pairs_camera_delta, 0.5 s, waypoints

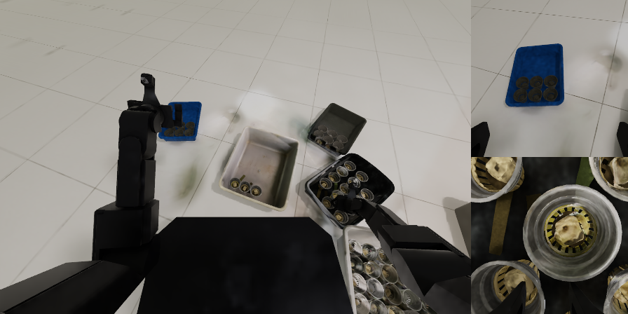R 510 235 759, -5 20 98, 94 33 -2, 33. L -243 -158 505, -10 -47 88, 99 4 13, 99. Base. Camera 833, 0 -50 -87

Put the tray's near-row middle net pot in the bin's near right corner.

R: position x=-7 y=+4 z=+4 rotation rx=-0.2 ry=-0.5 rz=+0.0 grip=-33 | L: position x=+0 y=+0 z=+0 rotation rx=+0.0 ry=-0.2 rz=+0.3 | base forward=+0 left=+0 turn_left=+0.0
